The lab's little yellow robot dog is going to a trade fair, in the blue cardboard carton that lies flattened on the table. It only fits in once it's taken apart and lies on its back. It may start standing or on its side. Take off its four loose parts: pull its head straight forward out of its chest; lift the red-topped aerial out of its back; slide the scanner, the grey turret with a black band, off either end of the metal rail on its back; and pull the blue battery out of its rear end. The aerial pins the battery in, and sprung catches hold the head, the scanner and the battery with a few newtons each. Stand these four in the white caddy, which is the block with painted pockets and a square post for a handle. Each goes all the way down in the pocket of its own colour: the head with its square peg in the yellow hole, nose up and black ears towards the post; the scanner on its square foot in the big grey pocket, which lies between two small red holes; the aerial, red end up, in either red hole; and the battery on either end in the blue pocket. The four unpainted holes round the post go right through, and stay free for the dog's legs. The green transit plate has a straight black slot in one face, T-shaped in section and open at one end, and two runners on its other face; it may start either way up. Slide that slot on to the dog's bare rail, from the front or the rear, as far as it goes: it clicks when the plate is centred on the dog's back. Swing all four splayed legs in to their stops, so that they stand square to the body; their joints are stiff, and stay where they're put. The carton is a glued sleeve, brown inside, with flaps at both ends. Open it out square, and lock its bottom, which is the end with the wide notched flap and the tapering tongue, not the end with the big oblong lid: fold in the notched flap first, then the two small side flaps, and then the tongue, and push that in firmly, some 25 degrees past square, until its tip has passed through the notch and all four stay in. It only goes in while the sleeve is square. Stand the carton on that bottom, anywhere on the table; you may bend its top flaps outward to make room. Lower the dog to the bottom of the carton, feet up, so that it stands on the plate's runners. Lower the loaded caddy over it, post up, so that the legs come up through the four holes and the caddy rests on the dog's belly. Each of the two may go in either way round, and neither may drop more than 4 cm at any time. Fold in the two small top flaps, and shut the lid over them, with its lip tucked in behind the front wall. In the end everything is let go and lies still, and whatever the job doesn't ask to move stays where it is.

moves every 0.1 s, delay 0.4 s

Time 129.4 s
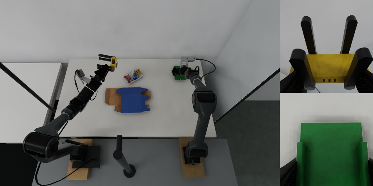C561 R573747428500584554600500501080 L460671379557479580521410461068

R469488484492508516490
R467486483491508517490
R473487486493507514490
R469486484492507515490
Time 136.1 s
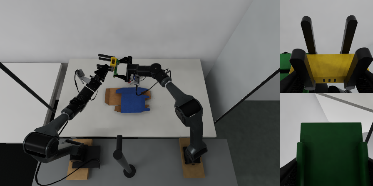C561 R466692393406527522489537408080 L459671379556479580521410461068

R498499499
R499499499
R499499499
hold
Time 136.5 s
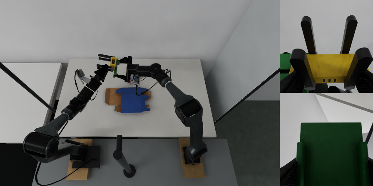C561 R466692393406527523489537408080 L459671379556479580521410462068

hold
R498500498
R498502498500501500490
R498501498
R499502498
R499502497 L502500499
R499502497 L502500499
R499501497 L502500499
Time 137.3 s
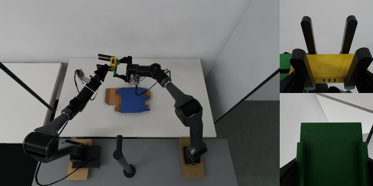C561 R466692393407527524488538408080 L459671379556479580521410462068

R499501497 L502500499
R499501497
R499501498
hold
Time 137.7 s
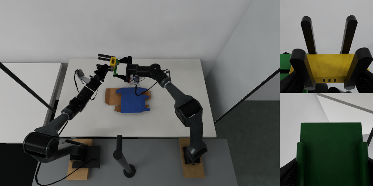C561 R466692393407527524487538408080 L459671379556479580521410462068

hold
hold
R502498499
R504497498499500500490
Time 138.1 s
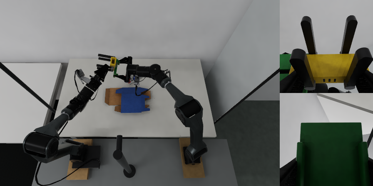C561 R466692393407527525487538408080 L459671379556479580521410462068

R504497498
R503497499
R502498499
R502499499
R502499500
R502499500
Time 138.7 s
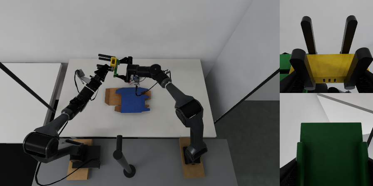C561 R467692393407527525487538408080 L459670379556479580521410461068

R502499499
R502499500
R502498500
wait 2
L498500501
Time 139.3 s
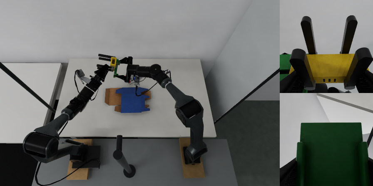C561 R467692392407527525486537408080 L460670379556478580521410461068

L498501502
R501491498 L498500501
R502484496502500501490 L498500502
R503482494501500501490 L498500502
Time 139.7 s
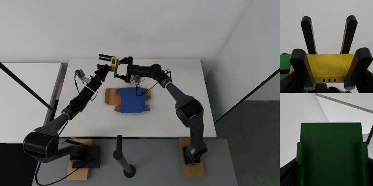C561 R467692392407528524487536408080 L460670379557478580521410461068

R504481493 L498501502
R503486496 L498502502
R502491499 L498502502
R501494501 L498503502
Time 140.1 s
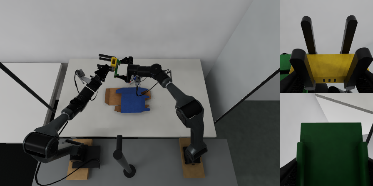C561 R468691391407529524487537408080 L460670379557478579520410461068

R501494501 L498503502
R501494501 L498502502
R501495501 L498502502
R501495501 L498502502
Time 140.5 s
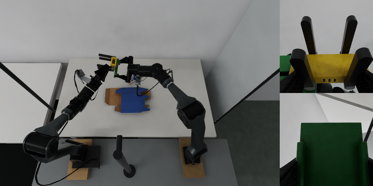C561 R468688390407528523488537408080 L460670379557478579520410460068

R501496501 L499502501
R501499502
R500502503
R500503503
R500502502
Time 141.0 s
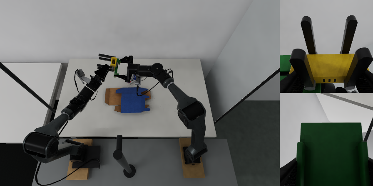C561 R468687389407527524488537408080 L460670379557479580521410461068

R500502502
R500502502
R500502502
R500502501
R500502501
R500502501
R504483494
R508464488502500501490
R510458484
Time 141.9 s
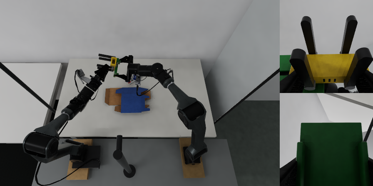C561 R468686389407527524488538408080 L460670379556479580521410461068

R511456481501500501490
R510461483
R509465485 L500503501
R508471487499501501490 L499504501
R507472486498501501490 L498506503499499503490
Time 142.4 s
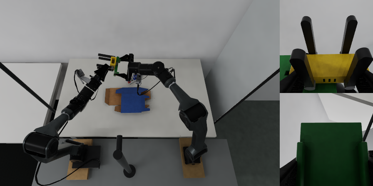C561 R469680387407527524488538408080 L459670379556478580520410461068

R506473487498501503490 L497506503499498504490
R504474489498501504490 L498506503499498504490
R503475490498501505490 L497507504500497505490
R503475490498501505490 L497507504499497505490
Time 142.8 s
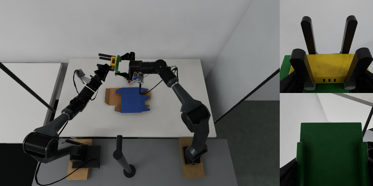C561 R471675384408531523490538408080 L460668378557476578517410460068

R503476490499500505490 L497508504499497505490
R503476490499500505490 L497507504499497504490
R502477491499501505490 L497508504499497504490
R502480492498501505490 L497509504499497504490
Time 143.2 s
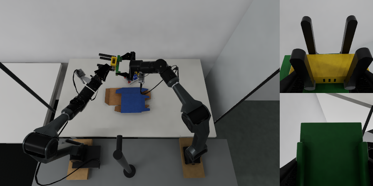C561 R472675384408532523490538408080 L461668378558475578516410460068

R500486495498501504490 L496511505499497504490
R499492498498500504490 L495513506498497504490
R498496499497500504490 L494514506498497504490
R497498500497500504490 L494514506498497504490
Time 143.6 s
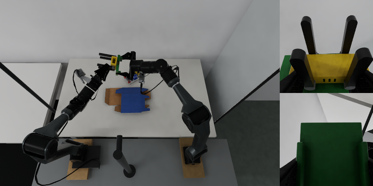C561 R472673384408532524490539409080 L461666377558474577515410459068

R497501501497500504490 L494514506497497504490
R497502502497501504490 L495515506497497504490
R497502501497501503490 L495515506497497504490
R497502500497500503490 L495515506497497504490
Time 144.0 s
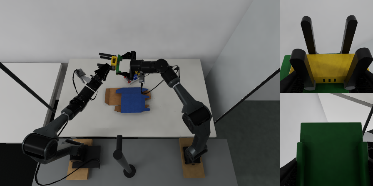C561 R473673383408532524490540409080 L462666377558474577515411458067

R497502500497500503490 L495515506497497504490
R497502500497500502490 L495515506497497504490
R497502500497501502490 L495515506497497504490
R497502500497501502490 L495515506497497504490
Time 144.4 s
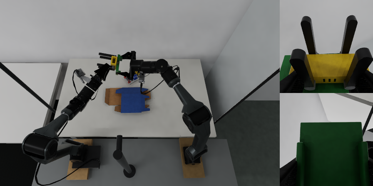C561 R473672383408531524490540409080 L461666377558474577515411458067

R498502500497501502490 L495515506497497504490
L495514506497497504490
L496514506497497504490
L496514505497497504490
